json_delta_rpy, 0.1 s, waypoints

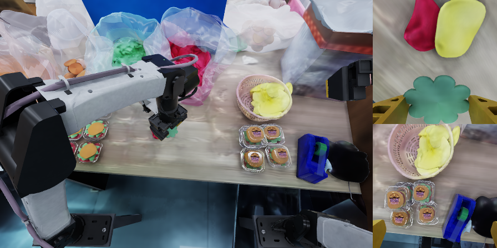R 274 -351 310, 44 0 -90, 3 -100 1, 94. L 294 53 70, -7 5 -100, 75 -66 -8, 53. Camera 53 -3 569, 46 0 -89, 1 -100 1

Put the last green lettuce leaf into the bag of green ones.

{"right": {"position": {"x": 0.0, "y": 0.0, "z": 0.2}}, "left": {"position": {"x": 8.8, "y": -7.2, "z": 28.9}, "rotation": {"roll": -2.2, "pitch": -2.9, "yaw": 0.0}, "grip": 0.51}}
